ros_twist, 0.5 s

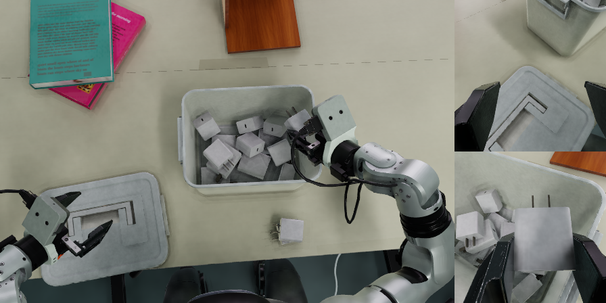R 330 -134 171, 66 47 -59, 49 -86 -14, 39. L 204 226 167, 60 -60 -53, -67 -74 8, 72. Camera 78 7 918, 28 -1 -96, -5 -100 0

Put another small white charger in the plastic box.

right_twist: {linear: {x: -0.009, y: 0.061, z: -0.033}, angular: {x: -0.06, y: 0.12, z: 0.16}}
right_gripper: {position: 0.027}
left_twist: {linear: {x: -0.046, y: 0.102, z: -0.050}, angular: {x: -0.03, y: 0.14, z: 0.26}}
left_gripper: {position: 0.079}
